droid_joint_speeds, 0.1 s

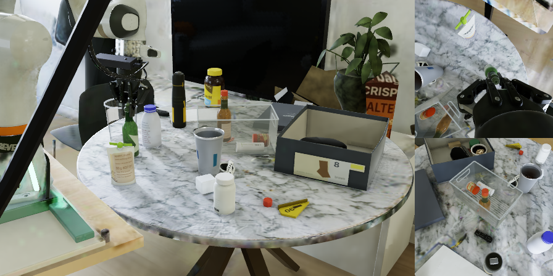R joints 18 4 8 -148 -1 146 0, 363 179 147, -14 -6 -99, -44 90 1, 24. Camera -216 -1016 596, 55 75 -38, 81 -59 0

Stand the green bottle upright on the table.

[-0.01, -0.01, 0.01, 0.00, 0.00, 0.00, 0.02, 1.00]
